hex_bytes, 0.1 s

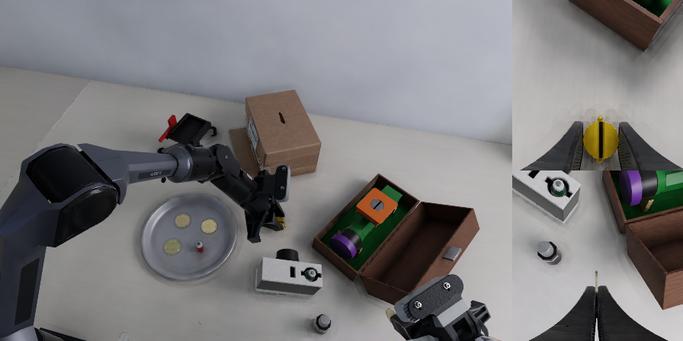R 213 537 125, -27 83 49, 87 -1 49, 1. L 47 662 365, 57 82 -8, -14 0 -99, 24. Camera 688, 0 80 60, 100 0 0

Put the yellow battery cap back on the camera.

800800800800800800FFF86B8147748017DD7E6CE5
